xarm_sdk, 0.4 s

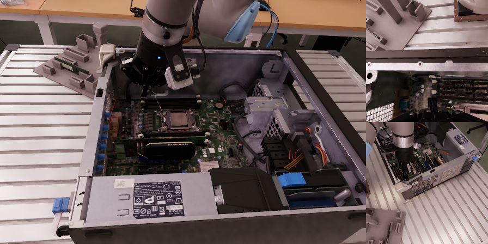R 280 -113 92, -22 -21 -95, -5 98 -21, 0. Camera 766 -97 483, -69 12 -71, 9 99 8
arm.set_servo_cartesian([280.5, -113.1, 91.9, -167.8, -12.9, -180.0])
arm.set_gripper_position(2)

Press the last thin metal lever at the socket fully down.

arm.set_servo_cartesian([276.7, -113.2, 93.9, -167.2, -14.0, -179.9])
arm.set_gripper_position(0)
